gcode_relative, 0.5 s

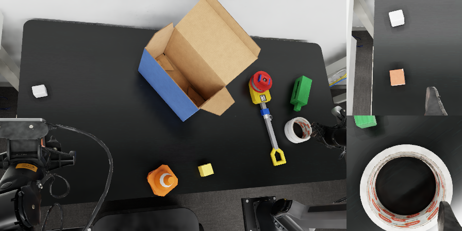R 230 -559 75, 18 -16 -97, -67 -75 0, 20. L 258 319 264, 55 -3 -84, -8 -100 -2, 37. Camera 163 197 850, 22 -27 -94, -12 -96 25

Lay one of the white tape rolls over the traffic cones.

T1 G91 G1 X3.3 Y-2.9 Z-18.1 A0.0 B0.0 C0.0 S21.1
T2 G91 G1 X0.4 Y-0.4 Z0.0 A0.0 B0.0 C0.0 S38.1
